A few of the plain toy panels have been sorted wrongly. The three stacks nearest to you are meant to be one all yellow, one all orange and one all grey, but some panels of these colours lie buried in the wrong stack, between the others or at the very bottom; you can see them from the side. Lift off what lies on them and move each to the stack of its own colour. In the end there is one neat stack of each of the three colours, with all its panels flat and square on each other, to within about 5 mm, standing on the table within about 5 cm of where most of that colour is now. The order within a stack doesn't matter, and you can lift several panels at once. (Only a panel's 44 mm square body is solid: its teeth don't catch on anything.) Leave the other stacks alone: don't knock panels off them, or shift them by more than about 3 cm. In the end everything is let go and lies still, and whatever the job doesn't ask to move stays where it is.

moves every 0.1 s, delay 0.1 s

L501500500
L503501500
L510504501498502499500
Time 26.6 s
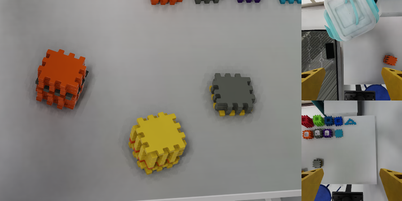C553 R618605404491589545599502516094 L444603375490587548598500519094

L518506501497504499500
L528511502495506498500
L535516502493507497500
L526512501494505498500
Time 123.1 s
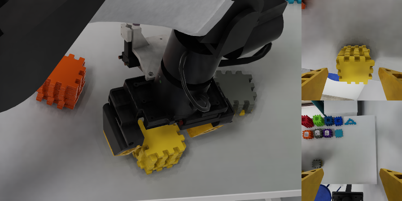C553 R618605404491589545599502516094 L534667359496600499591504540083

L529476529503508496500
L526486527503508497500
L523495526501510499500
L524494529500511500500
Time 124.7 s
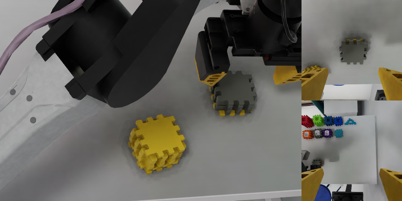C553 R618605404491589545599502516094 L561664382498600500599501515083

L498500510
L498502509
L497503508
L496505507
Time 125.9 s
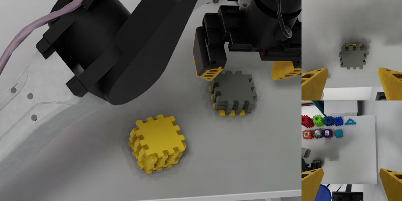C553 R618605404491589545599502516094 L560665385499600501599501514083

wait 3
L501502499
L502503498
L503510497
L503516496
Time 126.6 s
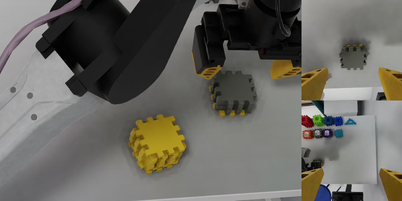C553 R618605404491589545599502516094 L561666385500600501599500514083

L501521495
L500519495
L501512495
L501509495
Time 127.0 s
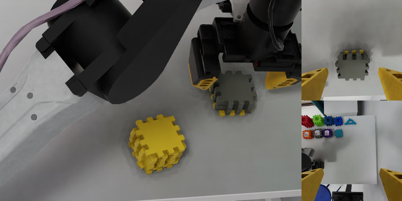C553 R618605404491589545599502516094 L560672385499600500599501514083

L502508496
L501508496
L501505496
L501505496
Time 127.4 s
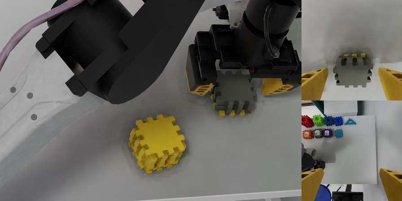C553 R618605404491589545599502516094 L560675385499600500599501514084

L501506496
L501506496
L501505496500500501489
L502503496501500500489
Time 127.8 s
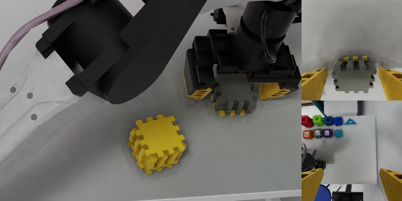C553 R618605404491589545599502516094 L560677385499600500599501514079

L502503497501500500493
L500502496
L501499496
L501499496
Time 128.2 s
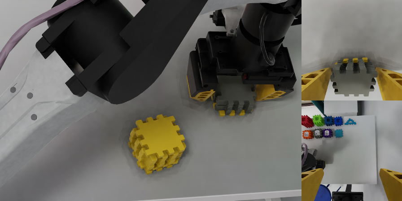C553 R618605404491589545599502516094 L560678385499600500599501514073

L502498497
L502498497
L502498497
L502498497
L502498497
L502498497
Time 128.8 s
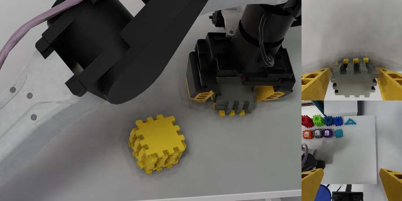C553 R618605404491589545599502516094 L560678385498600501599501514073

L501498498
L501498499
L501498499
L501498500
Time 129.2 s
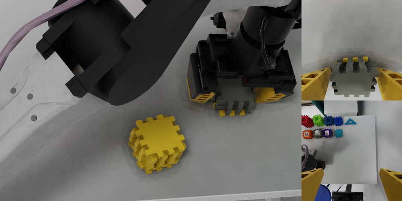C553 R618605404491589545599502516094 L560678384498600501599501514073

L500498500
L500498500
L500498500
L500498500
L501498500
L500498500
L500498500
L500499500
L500500501
L500500501500500500465
L500500501500500500465
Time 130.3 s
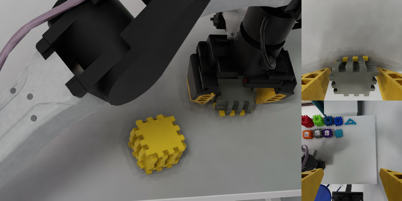C553 R618605404491589545599502516094 L560678384499600501599501514056

L500500501500500500483
L500500502501500500495
L500500502501500500495
L499500502501500500495
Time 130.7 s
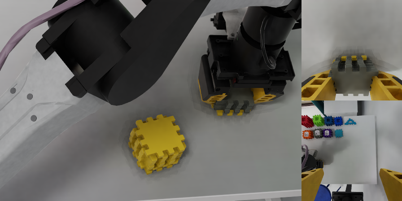C553 R618605404491589545599502516094 L560678384499600500599501514043

L502496504501500499505
L504493505502500498500
L504476505
L504460505
L505444506503499497500
L506440507504499496500
L494454497503496497500
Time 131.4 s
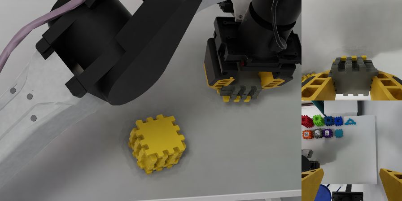C553 R618605404491589545599502516094 L560664383498600500599502514043

L484471488502494498500
L479485484500493501500
L476488481501492500500
L475491479502490499500
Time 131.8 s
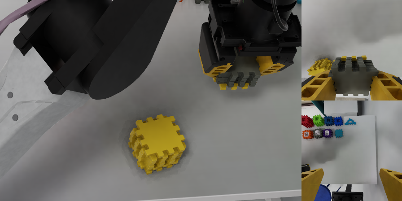C553 R618605404491589545599502516094 L554657378499600500598501519043

L469494473500489500500
L469495473500489500500
L472496476501489500500
L477498480501490500500
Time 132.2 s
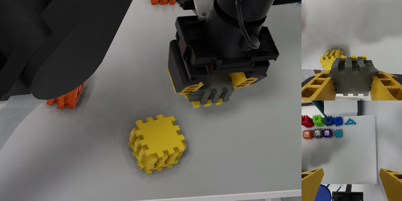C553 R618605404491589545599502516094 L542656368498600499595502530043

L482498485501492499500
L488499491501494499500
L490500493501495499500
L492502494501496500500
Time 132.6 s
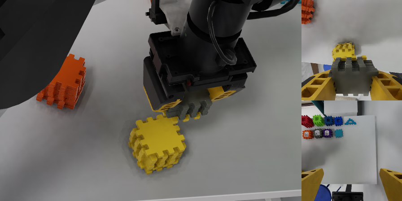C553 R618605404491589545599502516094 L538656364499600500594501535043

L492502494501496500500
L494501495501497500500
L494501496501497499500
L494501496501497499500
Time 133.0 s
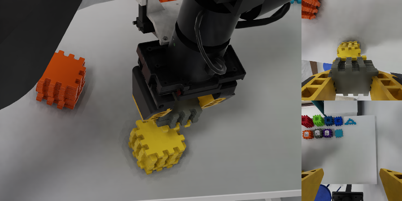C553 R618605404491589545599502516094 L535657361499600499593502538043

L495501496501497500500
L497501498
L499502500
L500501502
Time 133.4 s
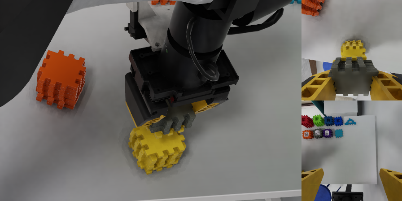C553 R618605404491589545599502516094 L534658360498600499592502540043

hold
L501499502
L501499502
L501499502
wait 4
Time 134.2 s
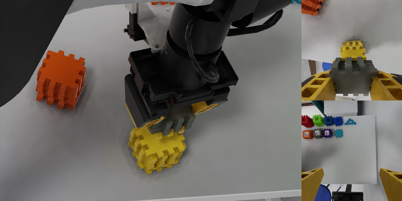C553 R618605404491589545599502516094 L534658360499600500591501540043

L500501500
L501502499
L500508498
L499513496
L498512496
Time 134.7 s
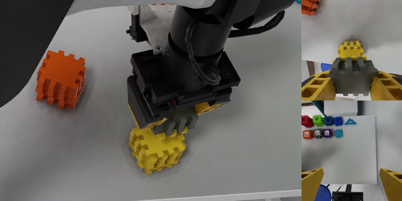C553 R618605404491589545599502516094 L535660360500600501591499540043

L498511497
L498511499
L497513499
L497514498
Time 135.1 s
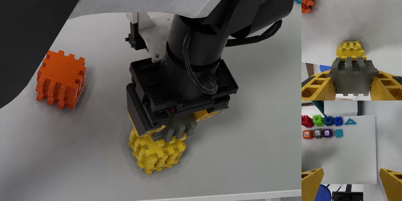C553 R618605404491589545599502516094 L535663360501600501591499540043

L497514498
L497513498
L496512498
L496512498
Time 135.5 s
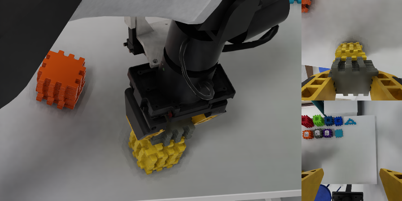C553 R618605404491589545599502516094 L535664360501600502591498541043

L496511498498500502500
L497510498498500502500
L497509498498500503500
L497508498498500503500
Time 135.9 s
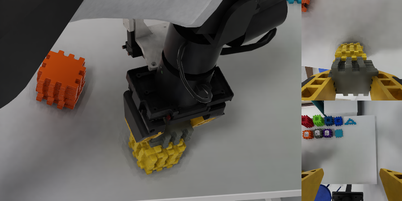C553 R618605404491589545599502516094 L535665360501600502591498541043

L497508499
L497508499
L497508498
L497507499
L498505499
L498503499
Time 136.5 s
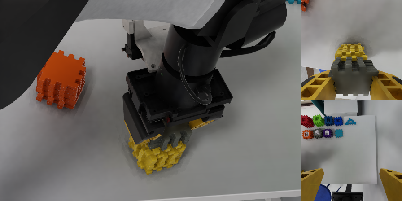C553 R618605404491589545599502516094 L535667359500600500591500541043

hold
hold
hold
L500500500500500500514
hold
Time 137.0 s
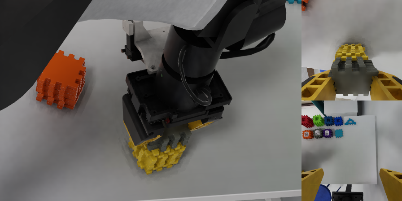C553 R618605404491589545599502516094 L535667359500600500591500541052

L500500500500500500496
L500500500500500500490
L500500500500500500495
hold
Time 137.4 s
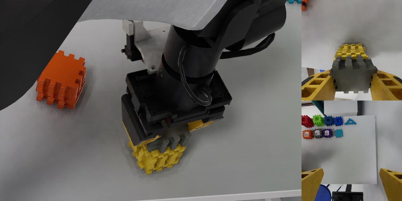C553 R618605404491589545599502516094 L535667359500600500591500541046

hold
hold
L500500500500500500512
L500500500500500500512
L500499500500500500521
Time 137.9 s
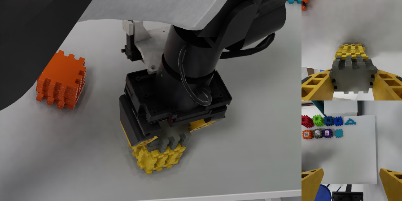C553 R618605404491589545599502516094 L535667359500600500591500541057

L500498500500500500515
L500497500500500500508
L500497500
L500497501
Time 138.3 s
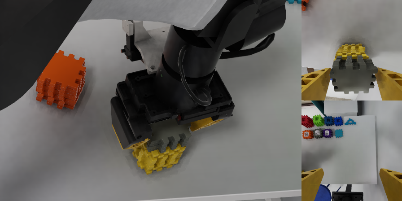C553 R618605404491589545599502516094 L534667359499600500591501541072

L501497501
L501497501
L502497502
L502497502
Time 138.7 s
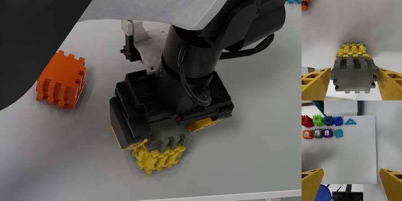C553 R618605404491589545599502516094 L534666359499600500591501541072

L502497502
L502497502
L502497502
L502497502
L502497502
L502497502
L501498501
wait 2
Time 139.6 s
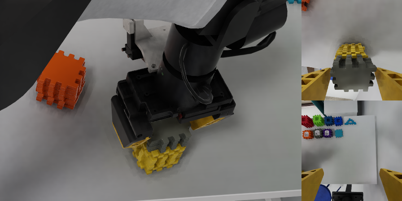C553 R618605404491589545599502516094 L535666359499600500591501541072

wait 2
L500498500
L500498500501500499466
L501498500501500499466
L500499500501500499483
L499499500500500500495
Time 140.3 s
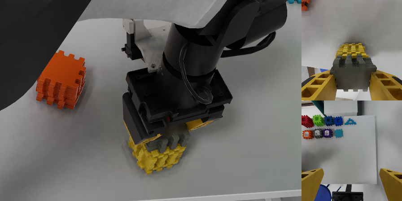C553 R618605404491589545599502516094 L535666359499600500591501541043

L499499500500500500495
L500499500501500500495
L502496502501500498505
L503494503502500498500
L505489504
L507484506502502498500
L518485516502505498500
L526491524501508500500
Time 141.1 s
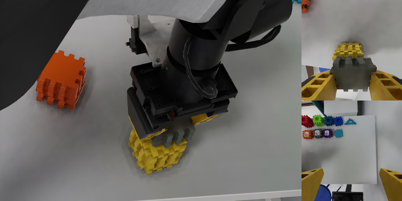C553 R618605404491589545599502516094 L539660362502600502592497539043

L522500521500508501500
L520509521498510503500
L521509523498511504500
L524507526499511502500
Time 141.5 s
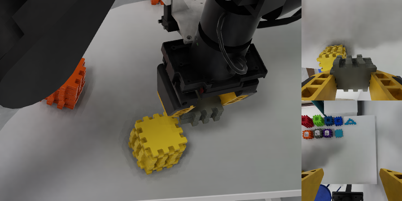C553 R618605404491589545599502516094 L548660369502600502595498531043

L524509528499511502500
L524509529499512503500
L524510528499511502500
L521516525499510502500
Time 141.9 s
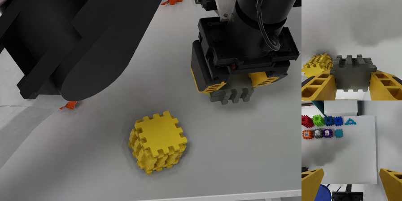C553 R618605404491589545599502516094 L556660377501600502597498523043

L517521522499509502500
L513522519499508502500
L505525512499505502500
L500526507499503502500
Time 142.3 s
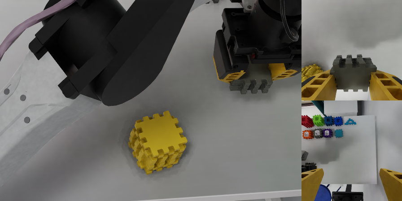C553 R618605404491589545599502516094 L562663382501600502599499516043

L497525504499502502500
L493528502497502504500
L492528500497502505500
L493527501497501504500
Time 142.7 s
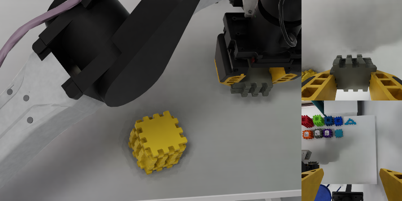C553 R618605404491589545599502516094 L563665383503600503599497515043

L492529500497501504500
L491530500497501505500
L491529500497501505500
L492524500497501504500
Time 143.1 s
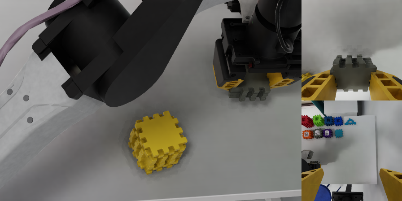C553 R618605404491589545599502516094 L563668383503600503599497515043

L492523500497501504500
L491522500497501504500
L492521500497501504500
L491520500497501504500
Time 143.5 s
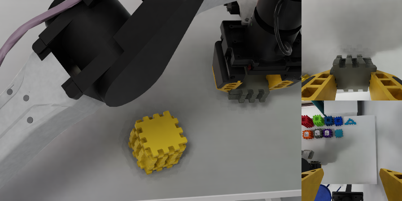C553 R618605404491589545599502516094 L563669383503600503599497514043

L492519500497501504500
L493517500497500504500
L495513499498500503500
L498506499
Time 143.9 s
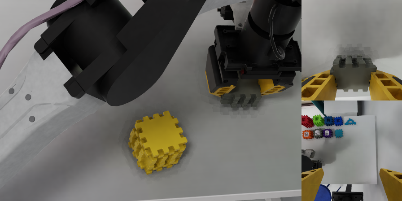C553 R618605404491589545599502516094 L561674383499600500599501514043

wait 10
L501500501
L501502500
L501504500
L501507500
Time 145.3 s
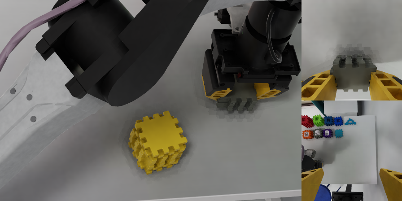C553 R618605404491589545599502516094 L561674383499600501599501514043

L499508499
L497509497
L496511496
L496510496
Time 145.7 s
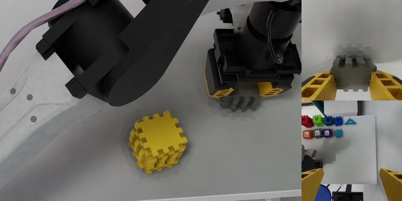C553 R618605404491589545599502516094 L562675384500600502599499514043

L496508496
L496507496
L496507496
L496506496
L496506496
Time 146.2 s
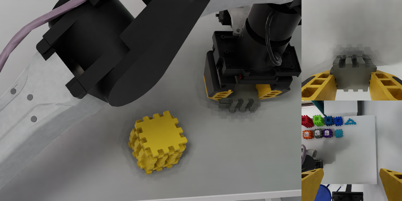C553 R618605404491589545599502516094 L561677384500600501599500514043

L497504497
L498502498
hold
hold
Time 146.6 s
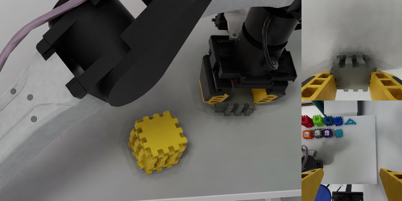C553 R618605404491589545599502516094 L561678383499600500599501514043

L501499500500500499514
hold
L500498500500500500496
L500498500500500500490
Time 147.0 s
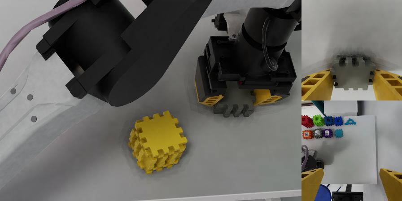C553 R618605404491589545599502516094 L561678383499600500599501514051

L501498500500500500495
L501498500
L501498500
L501498500
L501498500500500499514
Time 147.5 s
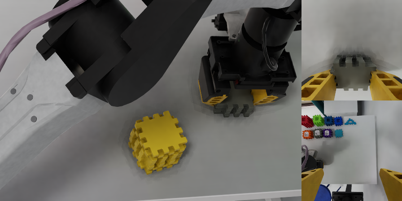C553 R618605404491589545599502516094 L561678383499600500599501514046

L502498501501500499514
L501498500500500499508
L501498500
L501498500
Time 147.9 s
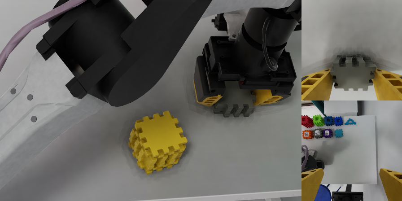C553 R618605404491589545599502516094 L561678383499600500599501514059

L501498500
L501498500500500500517
L501498500500500500517
L502494501501500499526
L502492501501500499519
